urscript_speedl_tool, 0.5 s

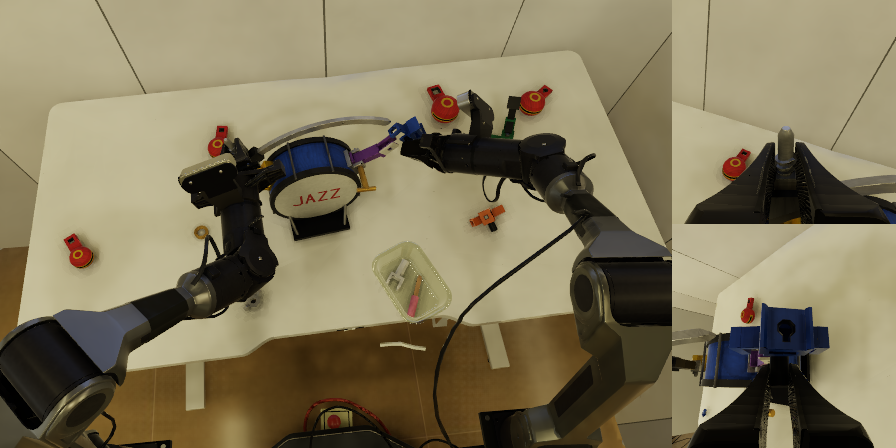R 124 699 470, -74 51 43, 63 76 17, 13. L -162 641 432, -19 15 97, 93 -28 23, 14. Camera 868, 0 90 43, 100 1 0

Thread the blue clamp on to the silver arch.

speedl(in_tool([0.000, 0.001, 0.000, 0.00, 0.00, 0.00]), a=5) # right
rq_move(255) # right
speedl(in_tool([0.000, 0.000, 0.000, 0.00, -0.01, 0.00]), a=5) # left
rq_move(255) # left
